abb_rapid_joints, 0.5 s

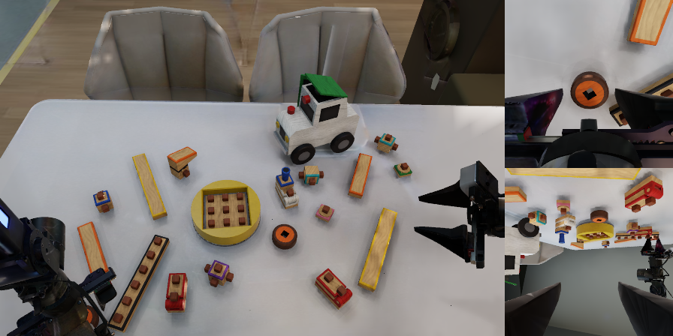R joints -38 124 57 -40 -64 -111, 313 -294 177, 43 80 -43, -88 48 1, 61. L joints 8 131 43 0 -1 158, 261 304 21, 1 1 -100, 53 -85 -1, 71. Camera 5 27 702, 64 -7 -76, -11 -99 0
T_ROB_R: MoveAbsJ [-37.9,123.8,57.3,-40.1,-64.3,-111.2], vmax, fine, tool0;
T_ROB_R: g_MoveTo 61.4;
T_ROB_L: MoveAbsJ [7.9,130.9,42.7,0.5,-0.8,158.1], vmax, fine, tool0;
T_ROB_L: g_MoveTo 71.4;

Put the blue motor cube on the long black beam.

T_ROB_R: MoveAbsJ [-37.9,123.7,57.3,-40.1,-64.4,-111.2], vmax, fine, tool0;
T_ROB_R: g_MoveTo 63.0;
T_ROB_L: MoveAbsJ [4.6,122.2,46.0,-5.2,-2.4,157.7], vmax, fine, tool0;
T_ROB_L: g_MoveTo 71.8;
